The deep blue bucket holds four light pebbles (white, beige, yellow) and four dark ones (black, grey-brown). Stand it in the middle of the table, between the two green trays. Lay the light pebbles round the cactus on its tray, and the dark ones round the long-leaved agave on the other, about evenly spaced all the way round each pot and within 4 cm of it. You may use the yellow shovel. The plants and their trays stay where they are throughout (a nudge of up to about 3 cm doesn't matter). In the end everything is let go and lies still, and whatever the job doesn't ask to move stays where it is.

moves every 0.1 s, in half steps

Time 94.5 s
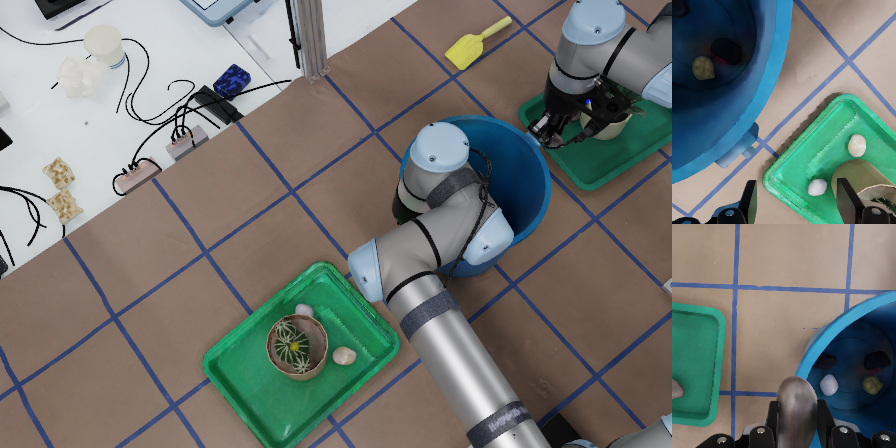C568 R580783405504600496424500435030 L512794361488599495489494401058

R523522512502502501490 L520494523500500497493
R531524516 L524494531
R532526517504506501490 L529494534498502496500
R535526516504508501490 L531494536496502495500
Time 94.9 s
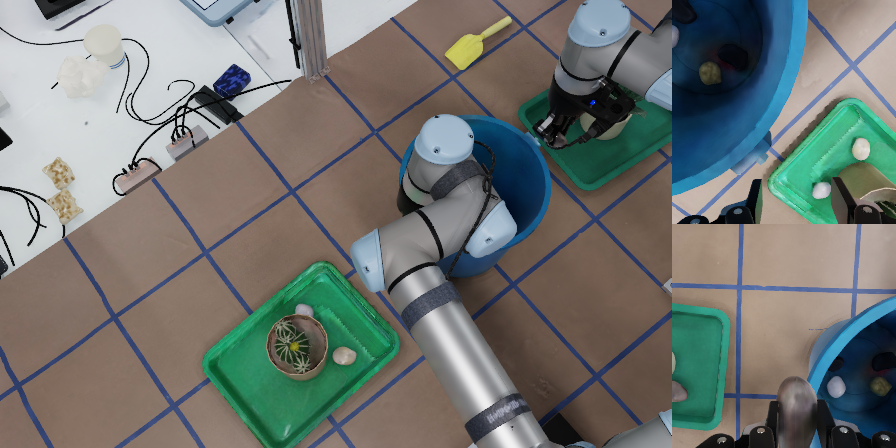C568 R583786407504600497423501436030 L515793364489599495489493401051

R535528516506510499490 L532494537496502495500
R535528516506512499490 L532496537495504494500
R535528516506514499490 L534496538496504492500
R534528518507516500490 L535498536496504492500
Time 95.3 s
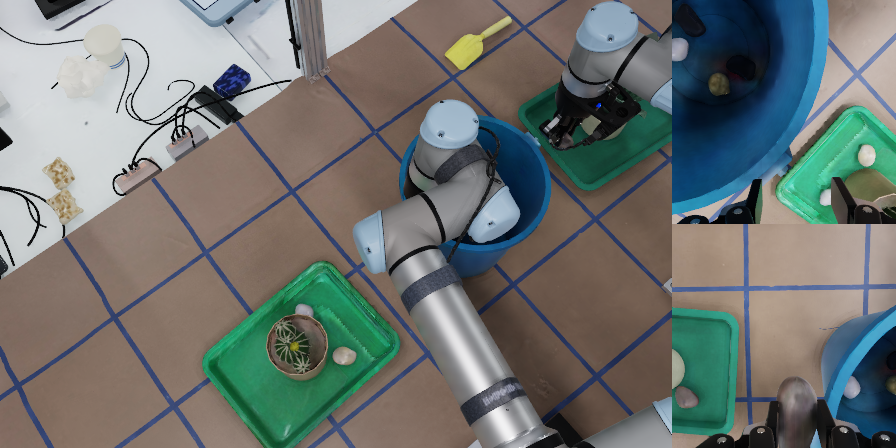C568 R587790409504600499420502440030 L518792368491599493488492401051

R534530518508518499490 L535500536496504492500
R534530518510518500490 L535502536496504492500
R534530518510520500490 L532504537494504491500
R534530518510520500490 L532504537494504491500
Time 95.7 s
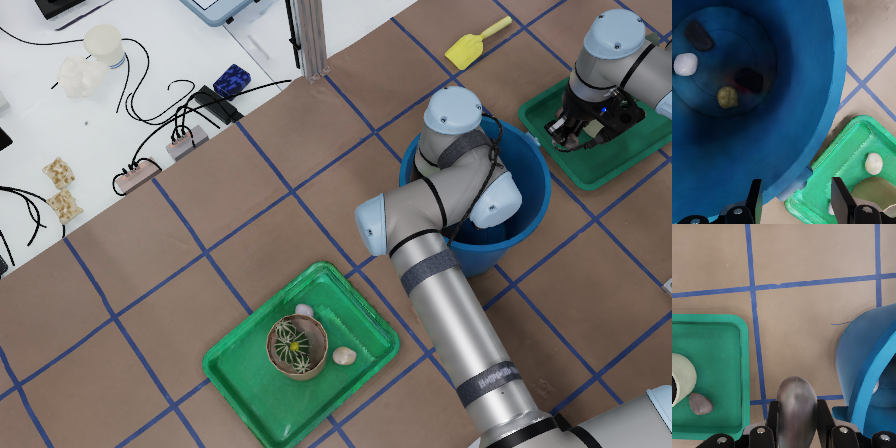C568 R591793411504600502416505446030 L522792372494599491486490401051

R534530518510520500490 L532506537494504491500
R534532518510520500490 L532508537496504492500
R532532517512520501490 L532512537496504492500
R532534517512522501490 L531514536496504492500
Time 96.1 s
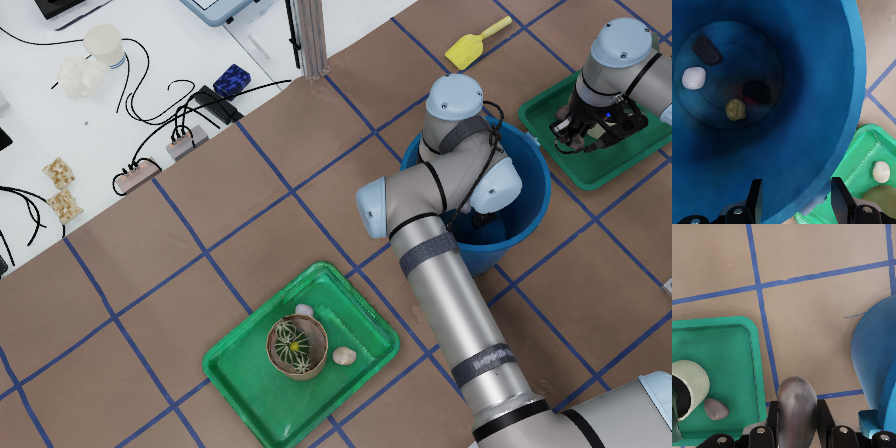C568 R595797413505600506412507453030 L526793376498599489484489402051

R531534516512522501490 L531518536496504492500
R531534516512522501490 L529520534496504492500
R529536514512522501490 L528524533494504491500
R529536514512520501490 L526528532494504491500
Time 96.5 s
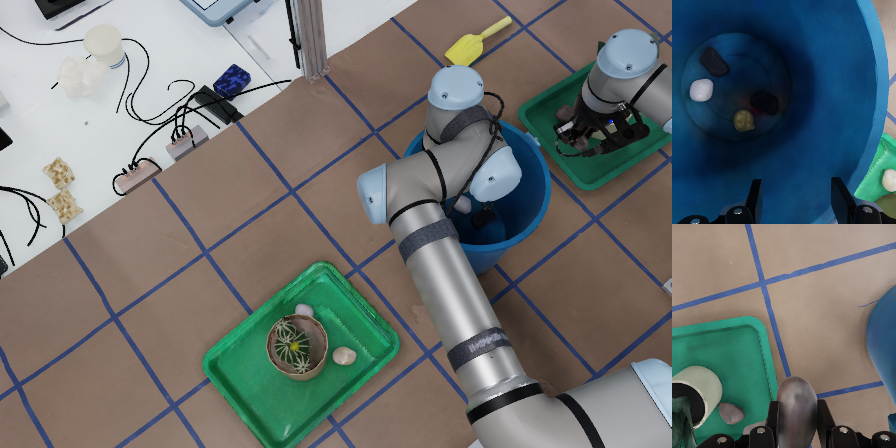C568 R599801415505599510408509462030 L529796380501599487482488402051

R529536514512520501490 L524532528494504491500
R529536514510520503490 L522534527496504492500
R528536513510520503490 L519536524496504492500
R528538513510522503490 L518538523496504492500
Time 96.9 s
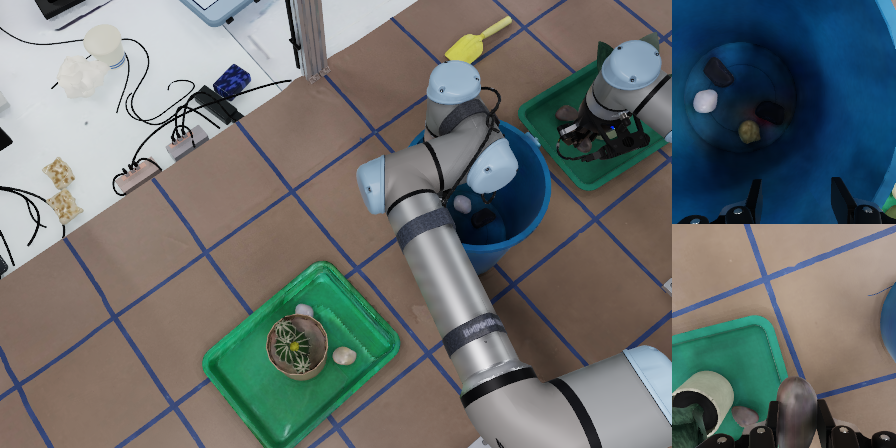C568 R602806416505599514405509470030 L531799383504599485480486403051

R528538513510522503490 L516540522498504493500
R528538513510522503490 L514542521496504495500
R526538512510520503490 L513544520
R526538512510520503490 L512544517
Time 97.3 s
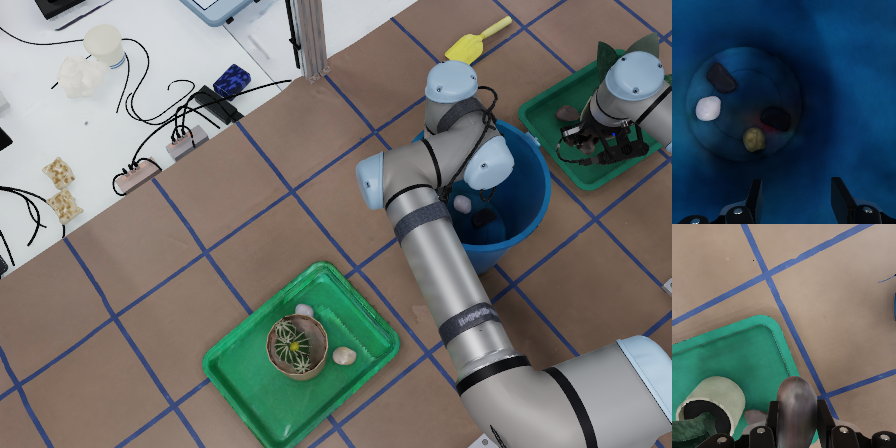C568 R606811418506598518403509479030 L533804385506599484478486403051

R526538512510520503490 L509546514
R526538512512520504490 L509548514
R528538513512520504490 L508548513
R528538513512520504490 L507548510
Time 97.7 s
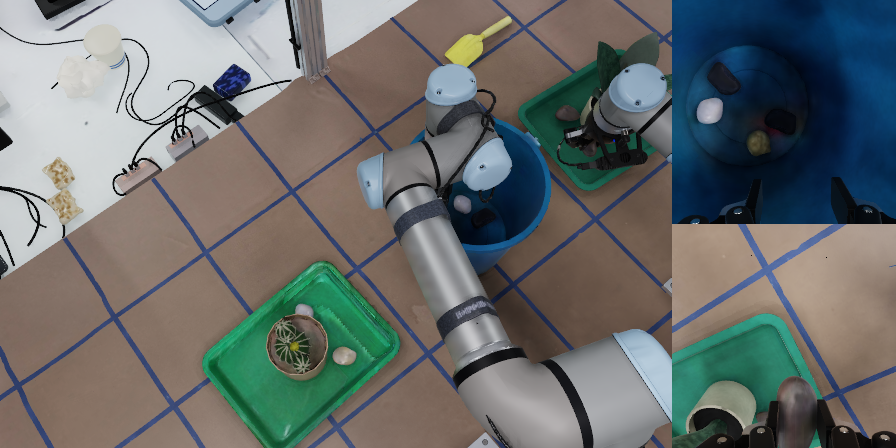C568 R609815419506597522401509488030 L533809387506598484478485404051

R526538515512522504490 L507548510
R526538515512522504490 L506548509
R525538514511522506490 L506548509
R525538514511520506490 L506550509
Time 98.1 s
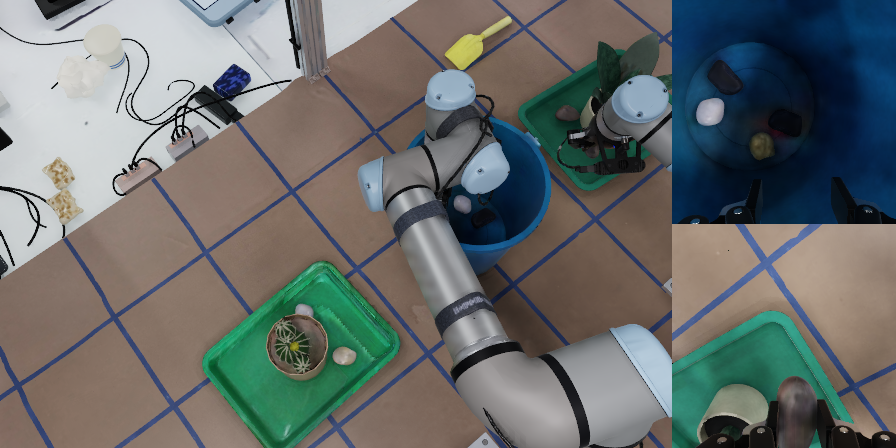C568 R612820421507596526400508497030 L534815388506598484478485404051

R526538515511520506490 L504550508
R525538516511520506490 L504550508
R525538516511520506490 L504550508
R525538516511520506490 L504548508
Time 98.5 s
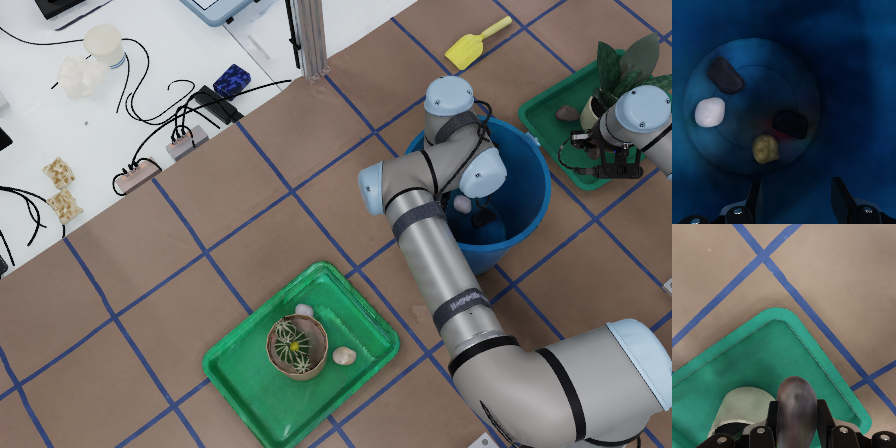C568 R615825423507595530400505506030 L534820389506598484478485404051

R525540516511520506490 L502548507
R525540516509518504490 L502548507
R524540518509516504490 L502550507
R524540518509516504490 L502550507
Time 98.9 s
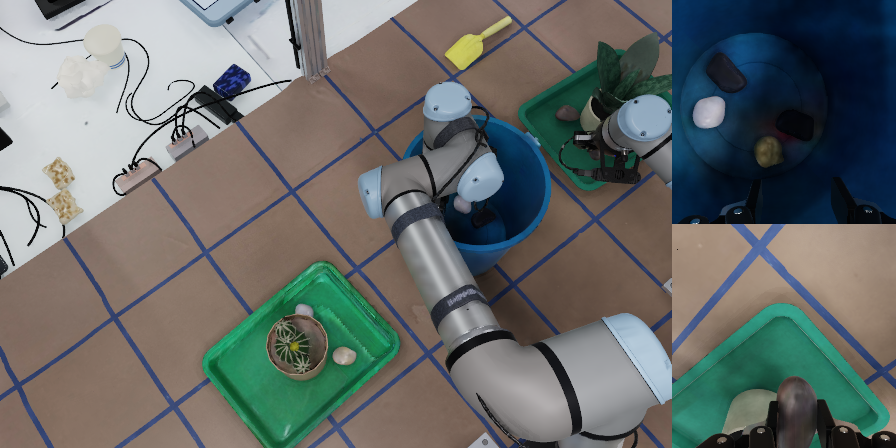C568 R617829425507594533401503514030 L534826390506598484478485404051

R524538518508514503490 L502550507
R524538518508512503490 L502550507
R524538518505510504490 L502550507
R526540519503508502490 L504550505
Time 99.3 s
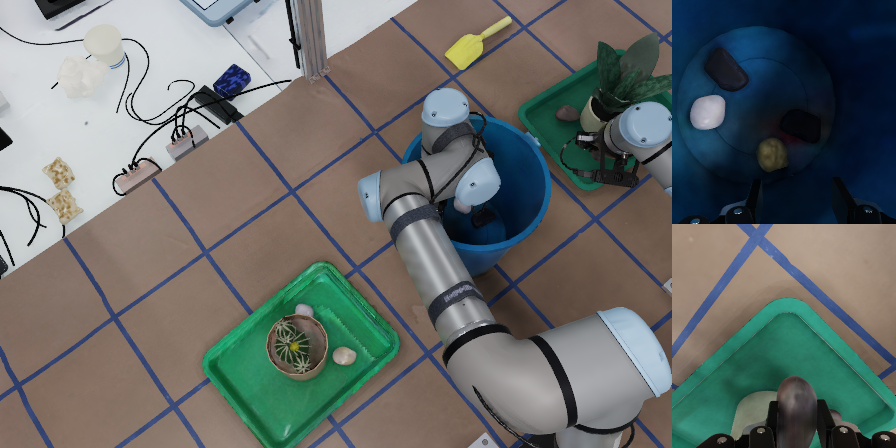C568 R620834427507593536402501519030 L534831390506598484478485404051

R524540518503506502490 L504550505
R523540520 L502550504
R523540520 L502550504
R521540518 L502550504
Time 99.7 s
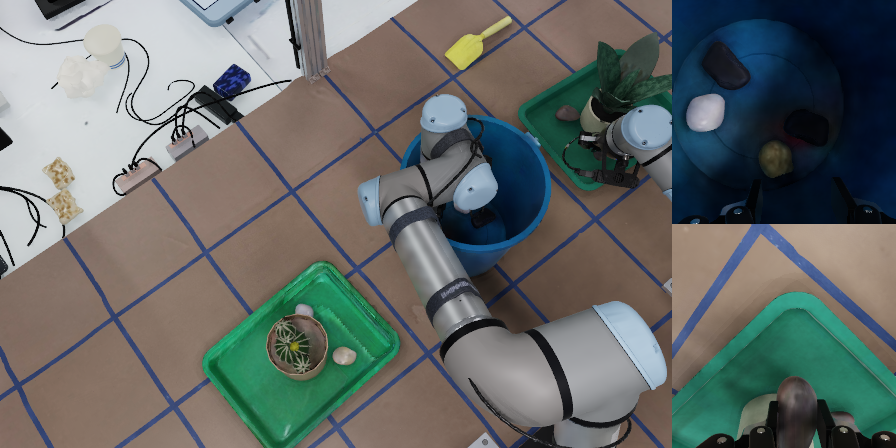C568 R623838429508593537402500521030 L534837391506598484478485404051

R521540518 L502548504
R520540517 L502548504
R515532514 L502538504
R513530512 L502536504
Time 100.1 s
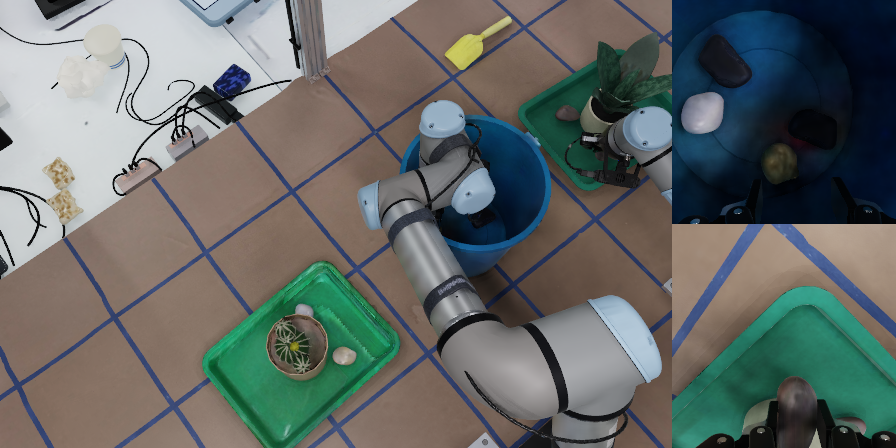C568 R625843431508593537402500521030 L534842391506598484478485404051

R513528512 L502534504
R512526511 L503532502
R512526511 L503532502
R510524510 L502530501
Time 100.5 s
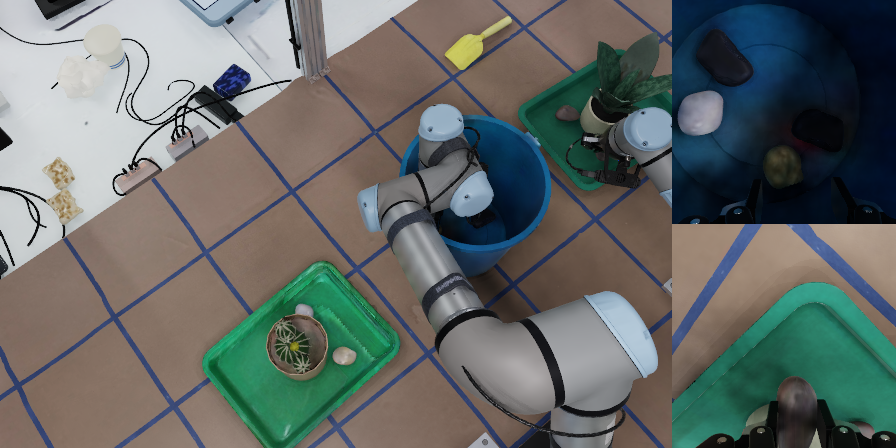C568 R627846433508593537402500521030 L534846392506598484478485404051

R510522510 L502528501
R508522509 L502526501
R505516506 L502520501
R505516506 L502520501
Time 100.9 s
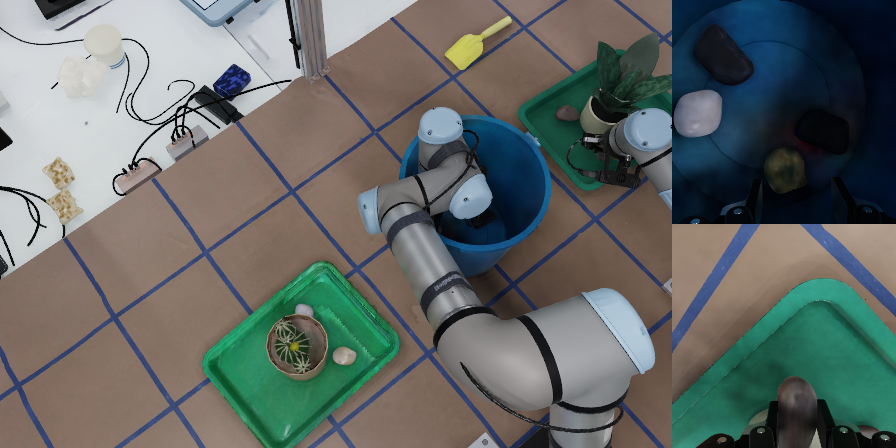C568 R628848434508593537402500521030 L533848392506598484478485404051

R504514505 L502518501
R504514505 L502518501
R504514505 L503518500
R504514505 L503518500
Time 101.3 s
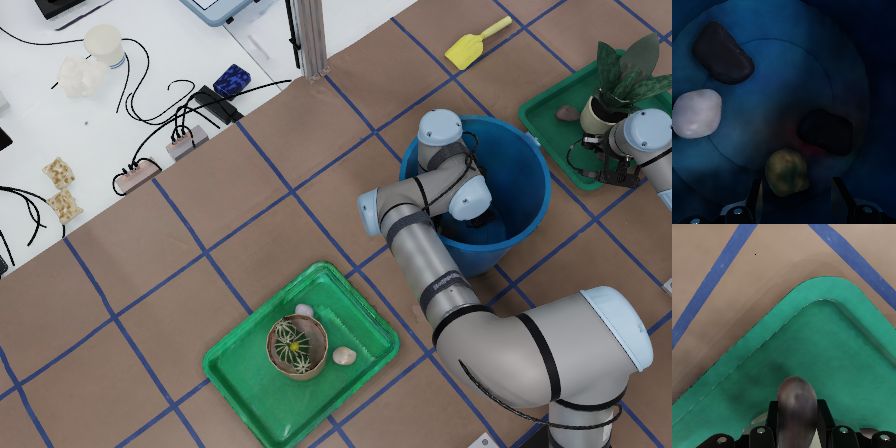C568 R629850434508593537402500521030 L533850392506598484478485404051

R504512505 L503516500
R504512505 L502516501
R503510502 L502512501
R503508502 L502512501
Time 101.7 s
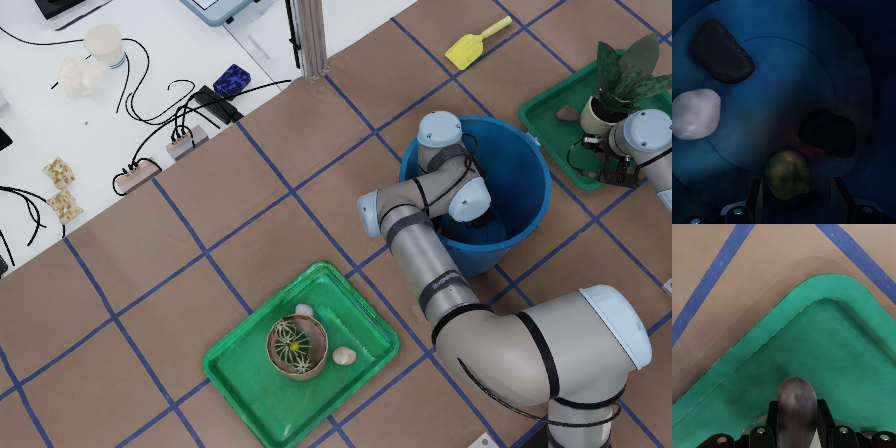C568 R629851435508593537402500521030 L533851392506598484478485404051

R502508501 L503510500
R500508503 L503510500
R500508503 L503510500
R500508503 L503512500
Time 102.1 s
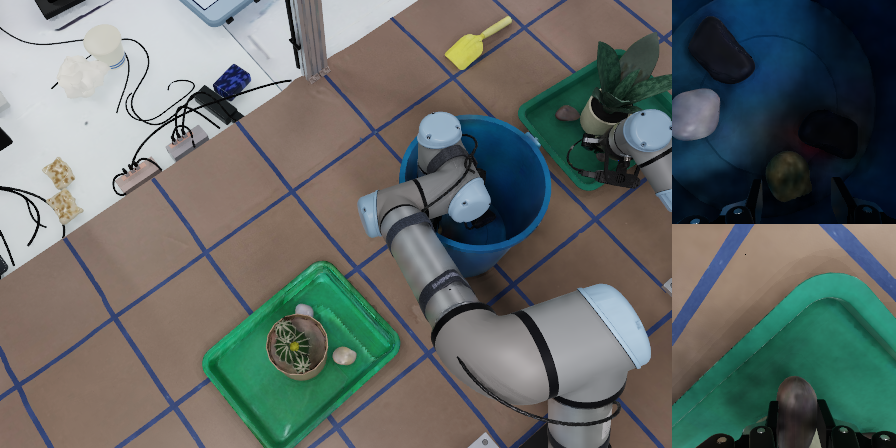C568 R629852435508593537402500521030 L533852392506598484478485404051

R500508503 L503512500
R500510503 L502512501
R500510503 L502512501
R500510503 L502512501
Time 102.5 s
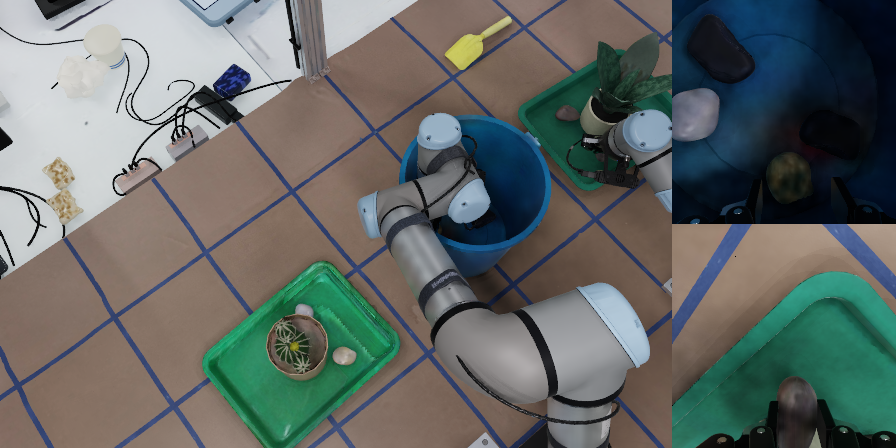C568 R629853436508593537402500521030 L533853392506598484478485404051

R500510503 L503510500
R502508501 L503510500
R502506501 L503508500
L503506500
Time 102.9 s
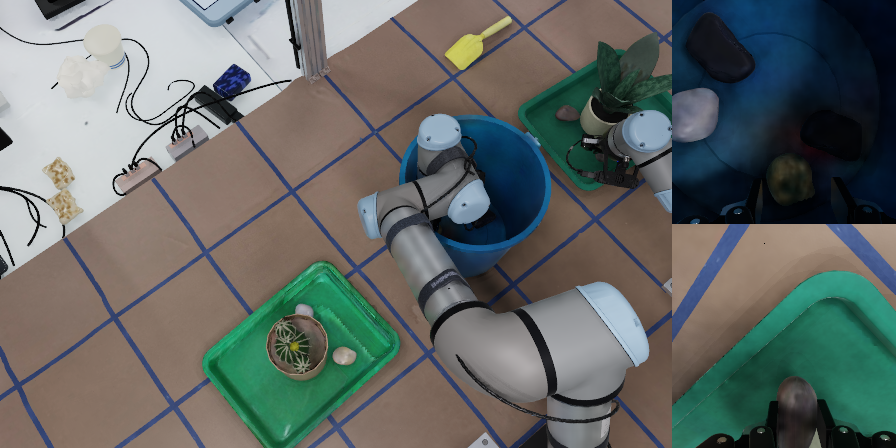C568 R629854436508593537402500521030 L533854392506598484478485404051

L503506500
L503504500
L502504501
hold
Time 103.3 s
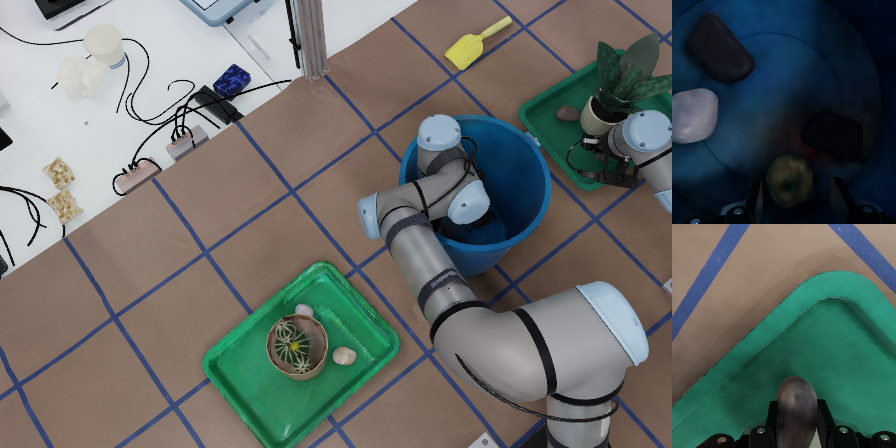C568 R630854436507593537402500521030 L534854392506598483478485404051

hold
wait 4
R500502500 L500502500
R502506501 L501506498
R502510501 L501514498
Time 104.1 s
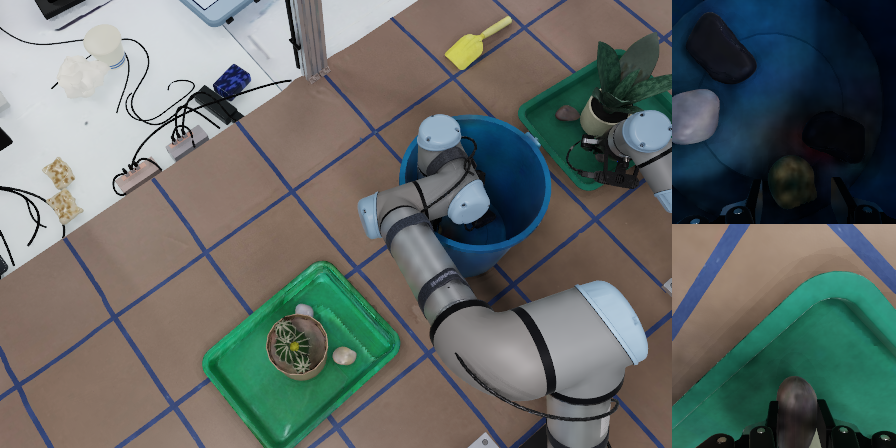C568 R630854436507593537402499521030 L534855392506598484477485404051

R503514502 L501520498
R502516504 L502524497
R502518504 L502526497
R502518504 L502524497
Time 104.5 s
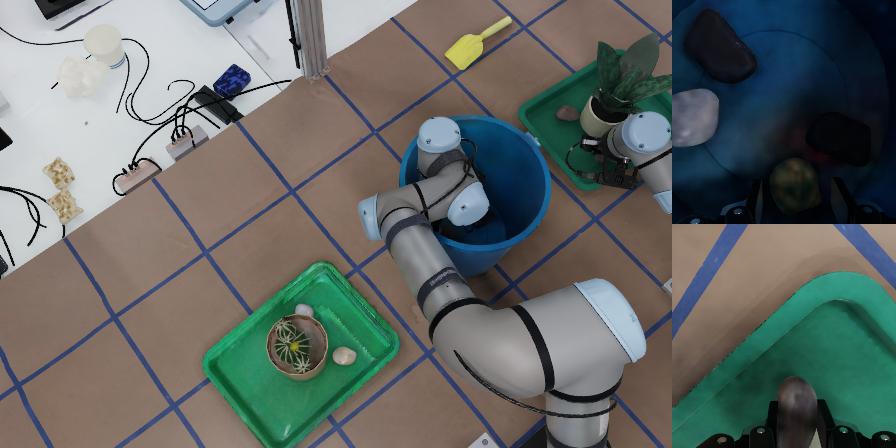C568 R630856436507593537402500521030 L534857392506598484477485404051

R502516504 L501524496
R502514504 L500520497
R500512503 L500520497
R500510503 L500516497
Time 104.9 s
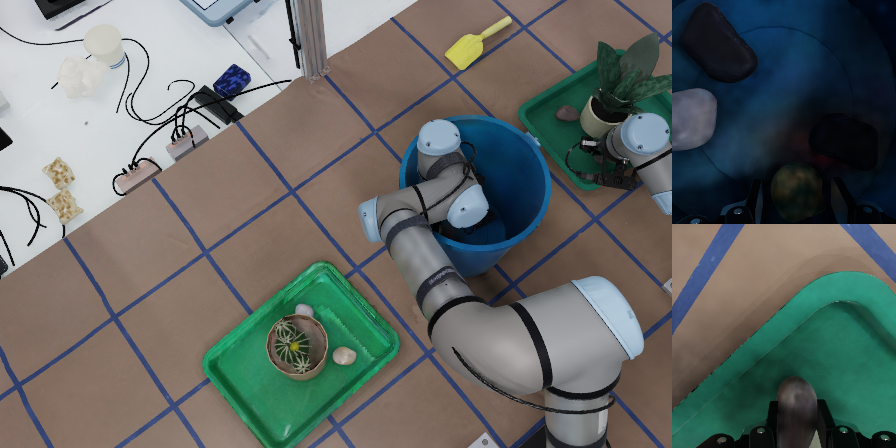C568 R630858437507593537402500521030 L534859392506598484477485404051

R500510503 L500514497
R500506503 L500510497
R500504500 L500508497
R500502500498500499525 L501506496501500498460
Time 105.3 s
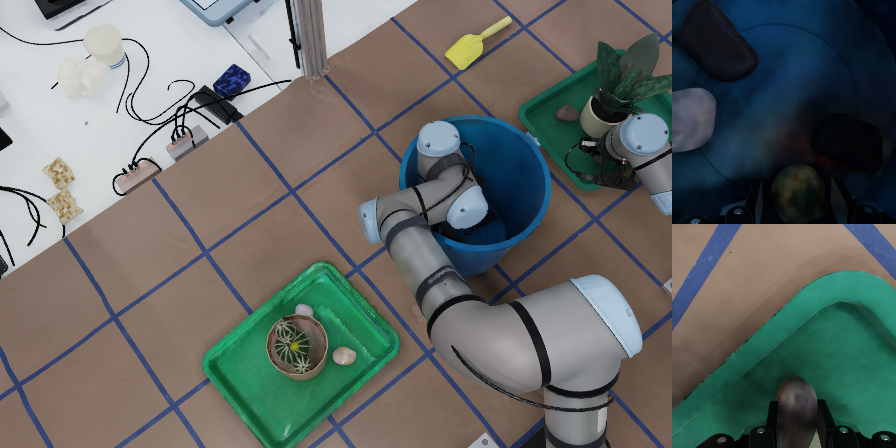C568 R630859437507593537402500521030 L534861392506598484477485404051

R500502500498500499525 L501504496501500498460
R500500500498500499525 L500504497501500498460
R499500502500500500525
R499500502501500498524 L498498499500500500462
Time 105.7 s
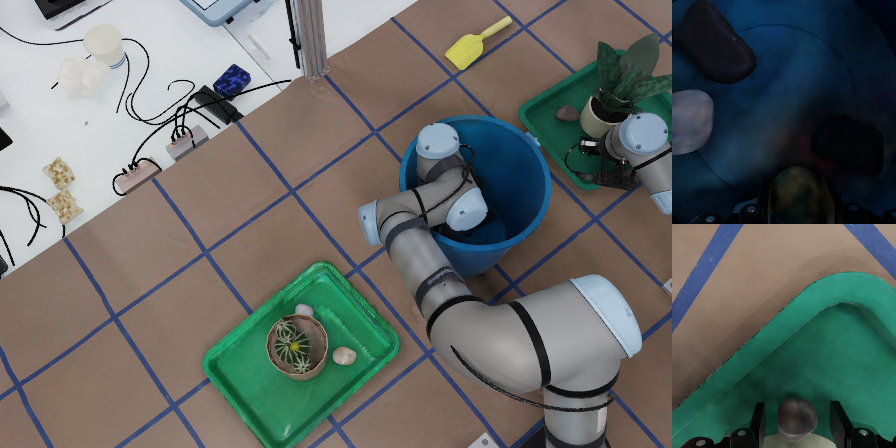C568 R630859437508593536402500521051 L534861392507598484477486404038

R500500500501500498507 L498498499500500500462
L498498499500500500462
hold
hold
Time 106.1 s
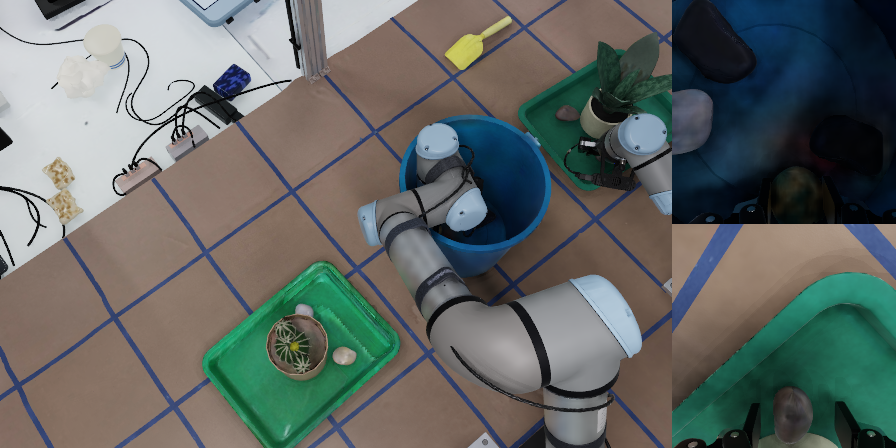C568 R630859437508593536402501521055 L534861392507599484477486404038

hold
hold
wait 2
R500492497 L500488500
R498484493 L500478500
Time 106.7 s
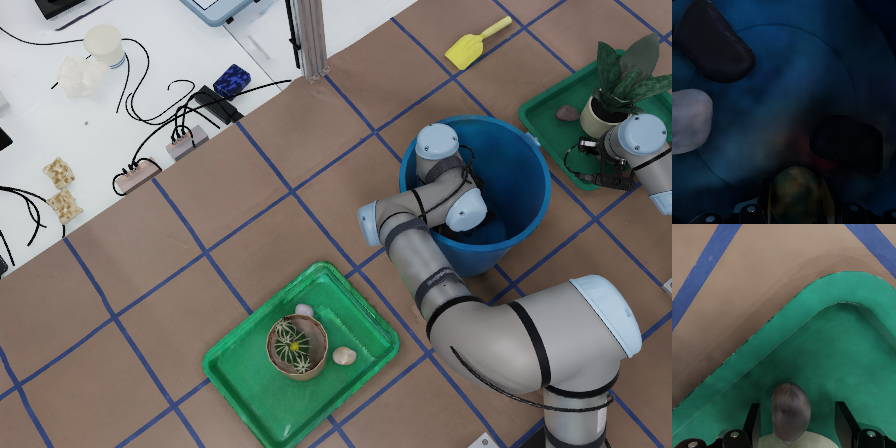C568 R630859437508593537402501521055 L534861392507598484477486404038

R495466484 L500454500
R489450474 L500432500
R483426462 L501402498
R476410452 L502380494
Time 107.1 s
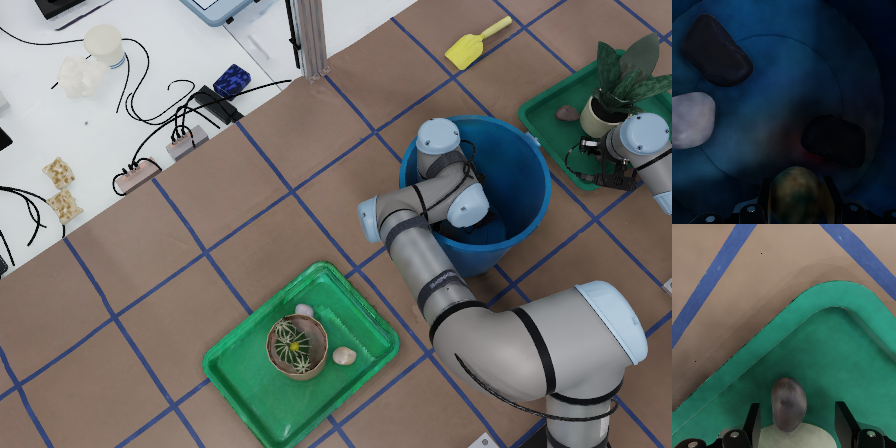C568 R629855435508593536402501521055 L534856391507598484477486404038

R467392440 L503358490
R459380432499502502500 L505342486
R452370427499504502500 L507332480503500502490
R446366425498508503500 L507326478
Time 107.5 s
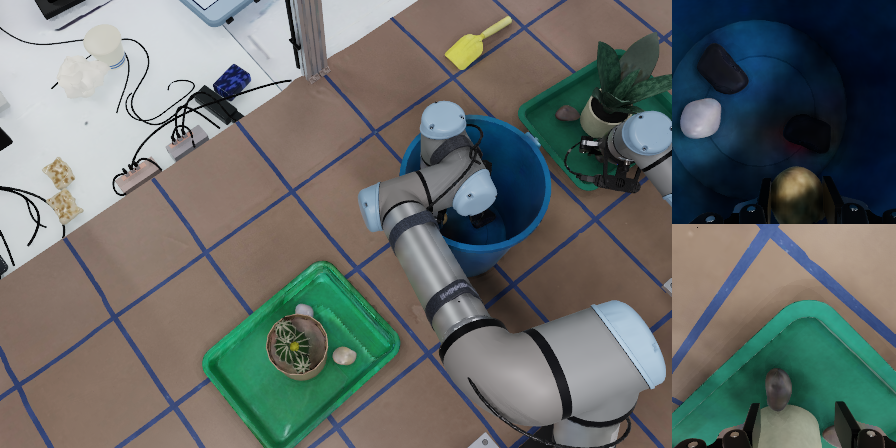C568 R624840427508593536402500522055 L535837389507598484477486404038

R439364427496512502500 L504324471505500504490
R435362429495514504500 L504324465506500505490
R428362436495520504500 L498326459508500503490
R423362443494522505500 L493328452508500503490
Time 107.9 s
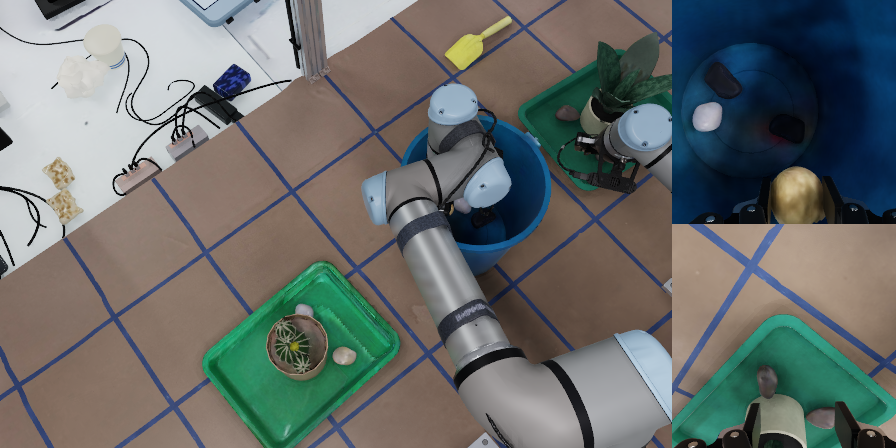C568 R616824419509594534404500527055 L535816386506599486477488403038

R416364449492526504500 L482336441508500503490
R411366456492528504500 L473342430508500503490
R408376463492530504500 L460358420508500503490
R408386469490530503500 L449372414508500503490
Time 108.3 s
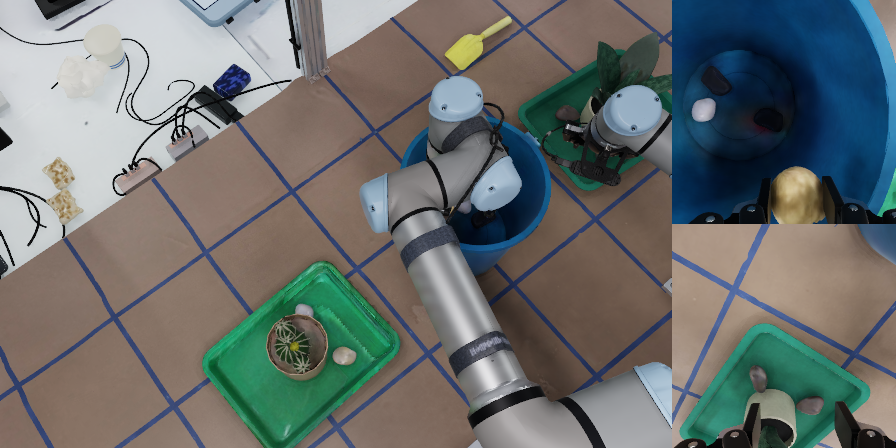C568 R606808414511595530408499538055 L532798378505599490478491403038

R414404475490528503500 L448394419505500504490
R423420480490528503500 L451410426
R436440485493524502500 L460432440
R450456487493520502500 L468448453
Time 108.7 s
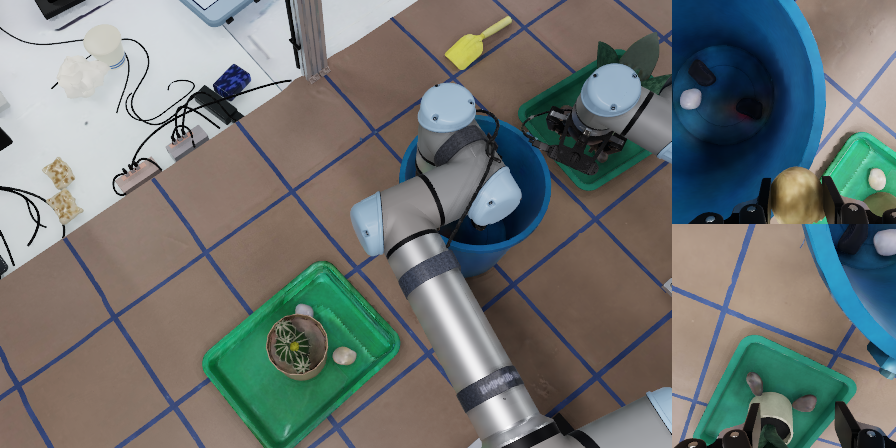C568 R596798411513596525413499549055 L526787369504600491478492403038

R466472492496514502500 L478464469
R479484494497508500500 L486476482
R488492496 L493484490
R495496496 L496490495
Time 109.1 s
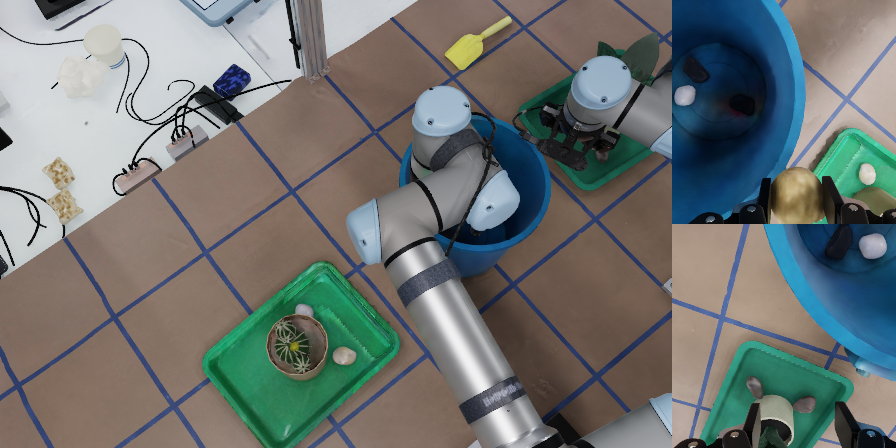C568 R593795411514596523415499553055 L524784366504600491478492403038

L497492498
L498494499
L498494499
hold
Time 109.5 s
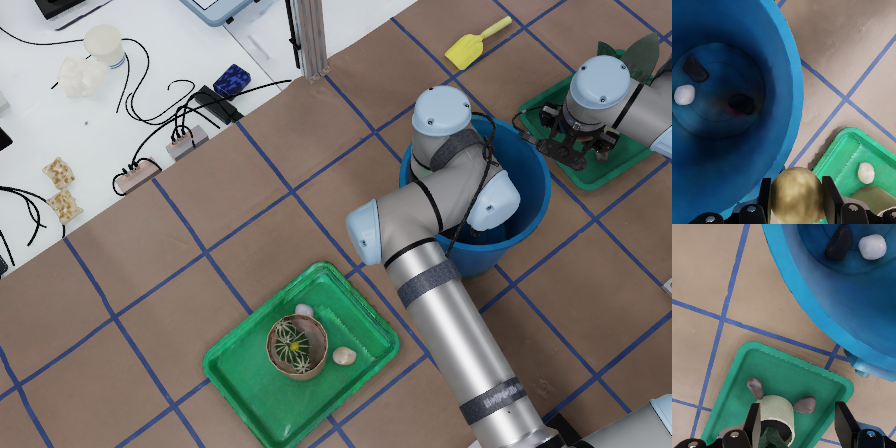C568 R593795410514596523415500553055 L524784366504600491478492403038

hold
hold
hold
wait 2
R493498500500500500493 L496508492503500500490
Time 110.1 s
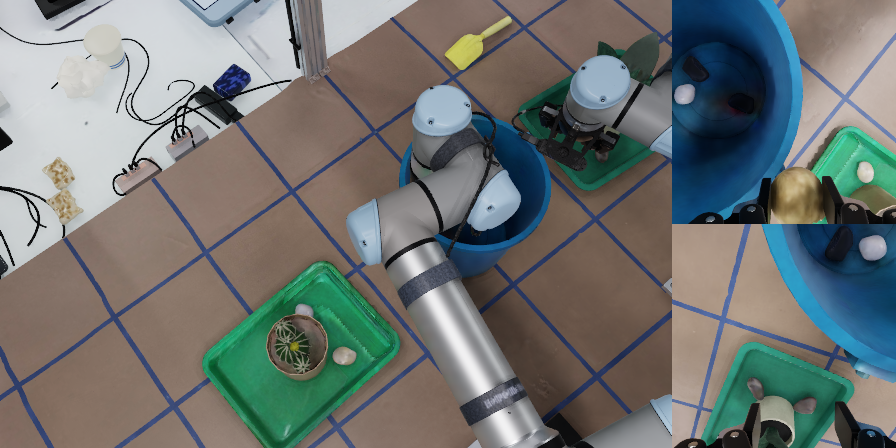C568 R593795410514596523415500553055 L524783366504600491478492403038

R487494498500502500493 L492514484
R478492496499504502493 L486520475503502500490
R475490494 L483524470501504498490
R470490493499508502500 L482526467
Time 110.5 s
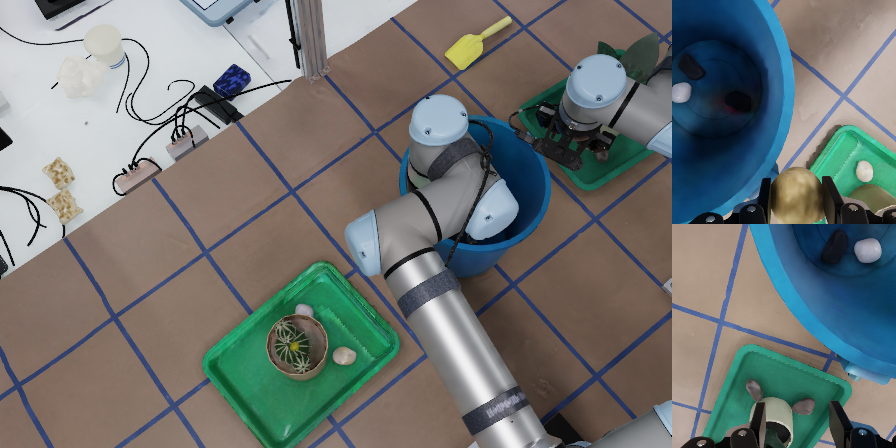C568 R591794410514596523416500554048 L523785363503600492477493403038

R470490493497508500500 L482526467500506500490
R470492493497510500500 L482526464501508498490
R469492492497512500500 L482526464503510500490
R469494492497514500500 L480526463503510500490
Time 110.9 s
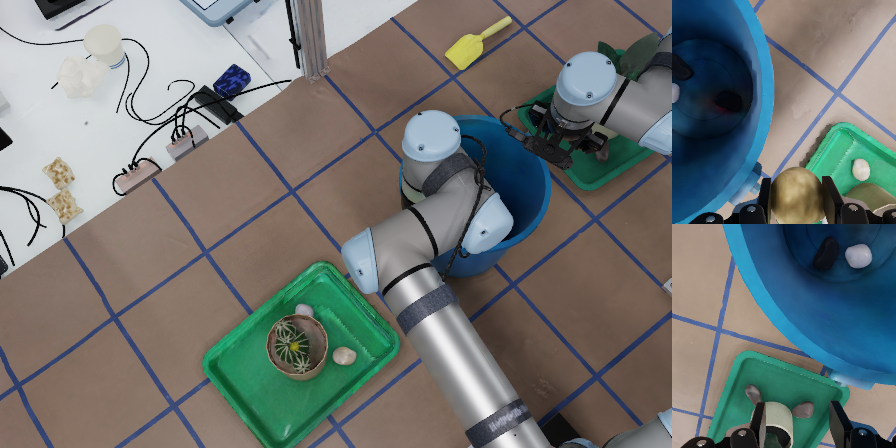C568 R587793409514597521418500557048 L520788359504600493474494404038

R469494492497516500500 L480526463503510500490
R469494492496518499500 L480526463503512500490
R469496492494518501500 L480526463503514500490
R469496492494518501500 L480526463503516500490
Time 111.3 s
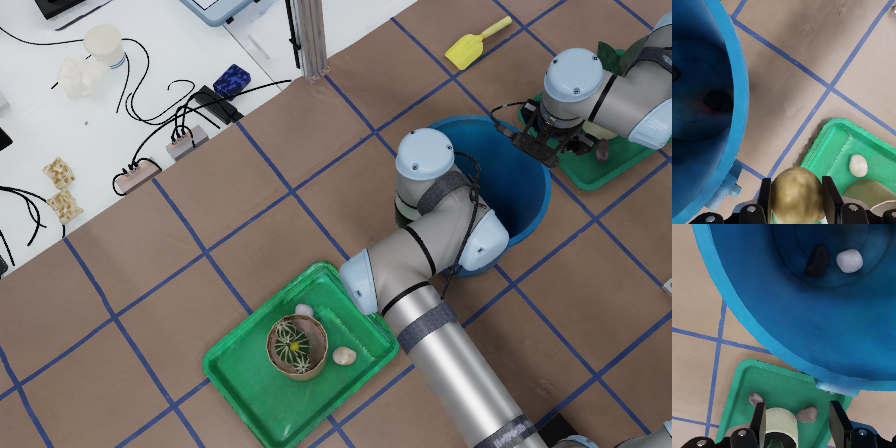C568 R583792408516597518422501563048 L518791355503600494469495405038

R469496492494518501500 L481526466504516498490
R469498492497518500500 L481526466506518499490
R469500492497518500500 L481526466506520499490
R469502492496518499500 L482528464506522499490
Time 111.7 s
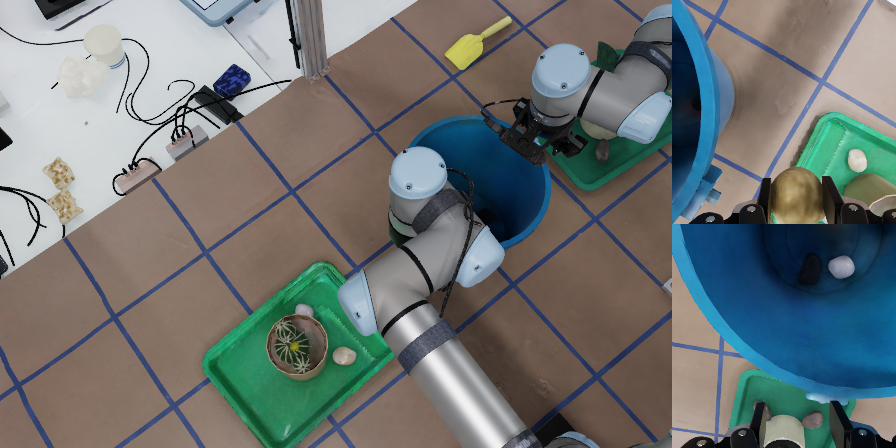C568 R580792407517597516427502568048 L515793350503600495462497407038

R469502492496518499500 L482526464506522499490
R469504492496518499500 L482526464506522499490
R470506490496518499500 L481526466506522499490
R470508490496518499500 L481526466506522499490
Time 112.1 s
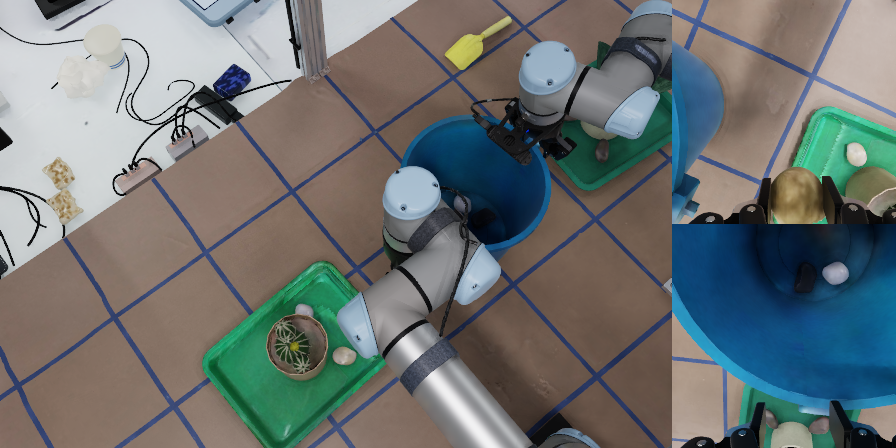C568 R576792406518598512432503573048 L513796346503600498454499411038

R470510490496518499500 L481528466506522499490
R472512491496518499500 L482528464506522499490
R472512491496518499500 L482528464504522501490
R473514492496518499500 L482526464504522501490
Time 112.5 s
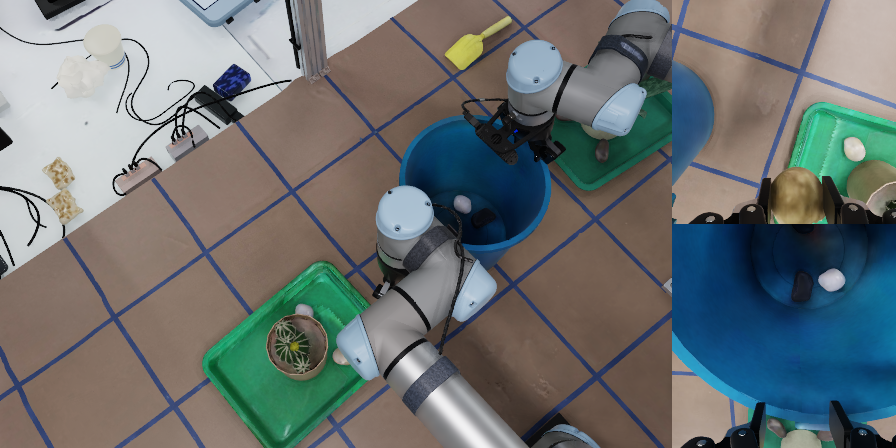C568 R573794405519598509438505578048 L511799342503600499446501416038

R473516492496518499500 L482526464504522501490
R475520494497518498500 L482526464506522499490
R476522492497518498500 L482526464506522499490
R478524493497518498500 L482526464506522499490
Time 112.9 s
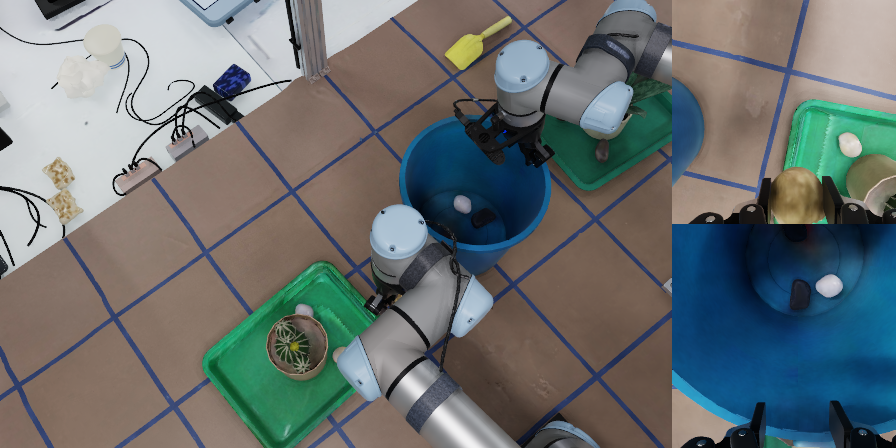C568 R569796404520598506444506583048 L508802338503600501438503421038

R479524492497518498500 L482526464504522501490
R480526493497518498500 L482526464504522501490
R482526494497518498500 L482528464504522501490
R484528495498518499500 L482528464504522501490
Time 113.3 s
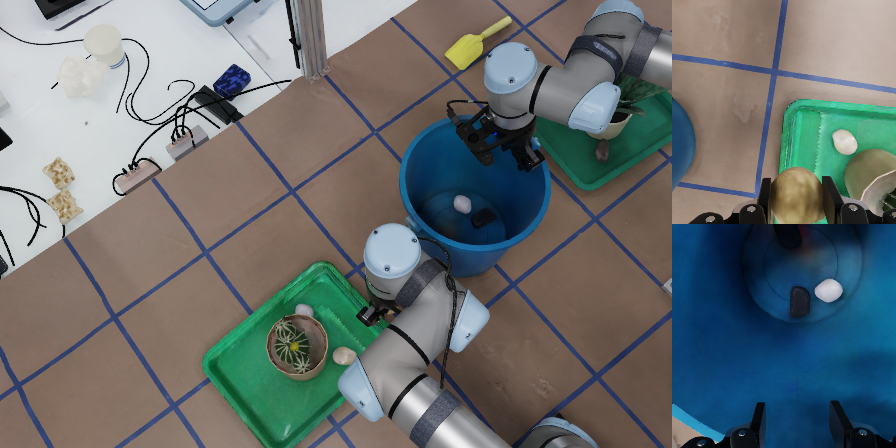C568 R567799403521598504450508586048 L506805334502600503432504427038

R485528494498516499500 L482528464504522501490
R486530495498514499500 L482526464504522501490
R486530495498512499500 L482526464504522501490
R488530496498510499500 L482526464507522500490
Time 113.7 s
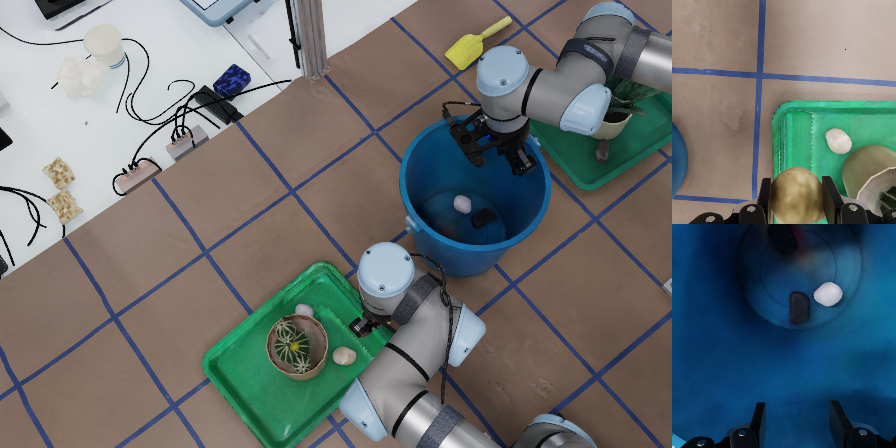C568 R566802403522597502455509589048 L504808329502600504426505433038

R488532496498508499500 L481526466507522500490
R491534496498506499500 L481526466506522502490
R491534496 L481526466506522502490
R492534497 L479526464504522501490
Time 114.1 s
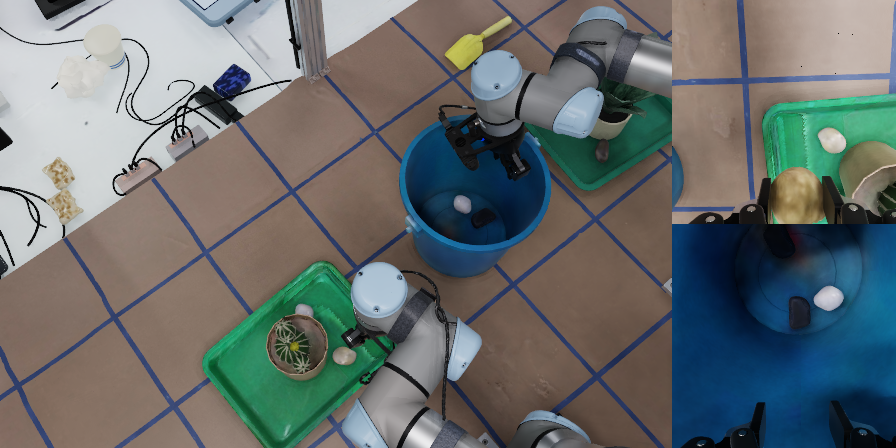C568 R564806402523597500458510590048 L501811325502600507419506441038

R492534497 L479528464504522501490
R492534497 L479528464504522501490
R492534497 L481528466506522502490
R495534496 L481528466506522502490
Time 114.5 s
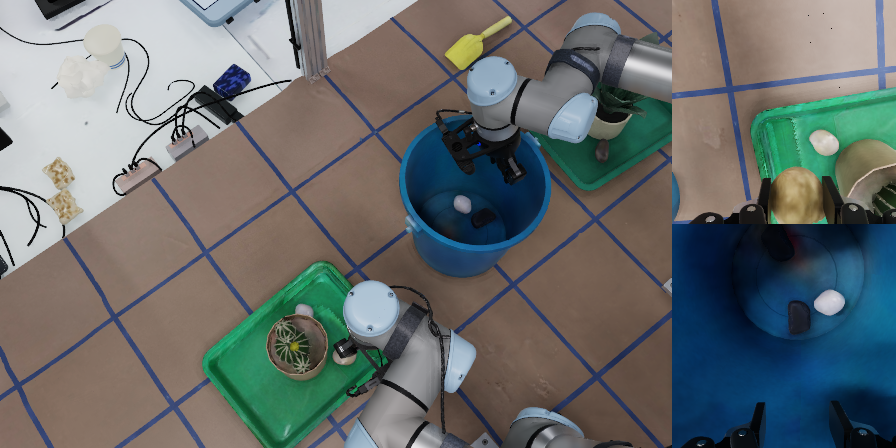C568 R563810402523597500459510591048 L498814320502600509414506449038

R495534496 L480526467506522502490
R495534496 L480526467506522502490
R495536496 L478526466506522502490
R497536498 L477528468505522504490
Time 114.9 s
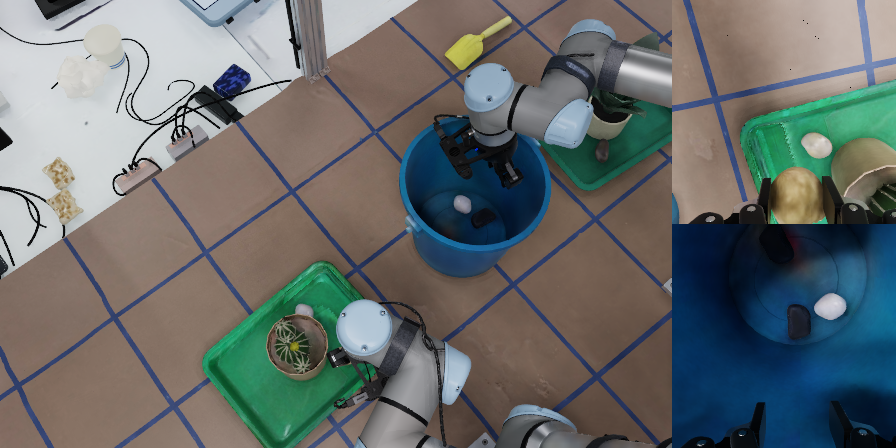C568 R563813401523597500459510591048 L496817316502599511410507458038

R497536498 L477528468505520504490
R497534498 L477528468505520504490
R497534498 L477528470506522502490
R497534498 L477528470506522502490
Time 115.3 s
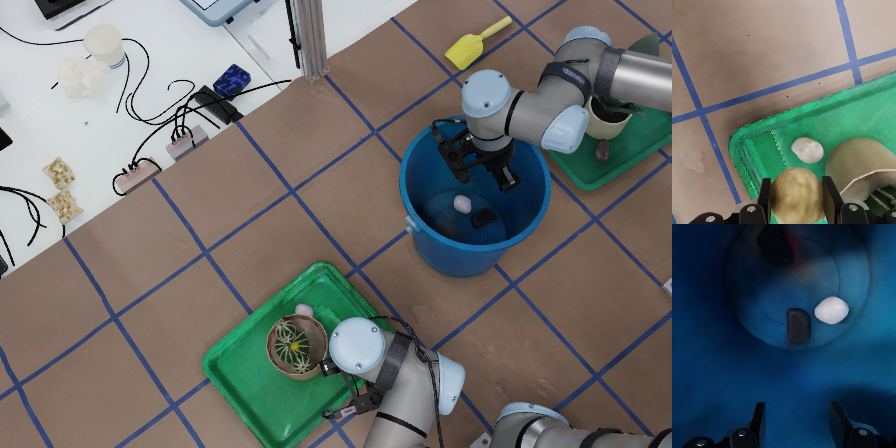C568 R562817401523597500459510591048 L493820313502599513407506465038

R497536498 L476528472506522502490
R497536498 L474528471505522504490
R498536499 L474528471505522504490
R500534497 L473528472505522504490
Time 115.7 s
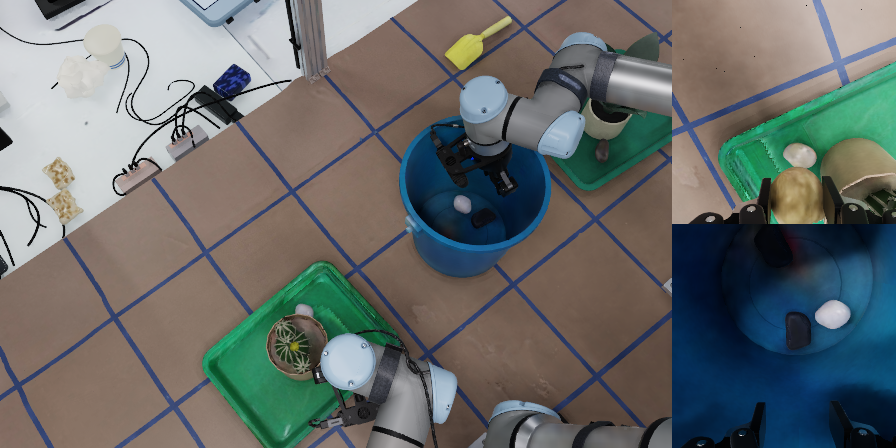C568 R562821401523597500459510591048 L490823309502599515403505475038

R500534497 L473530472505522504490
R500534497 L472530474505522504490
R500536497 L472530474505522504490
R498536499 L472530477505522504490
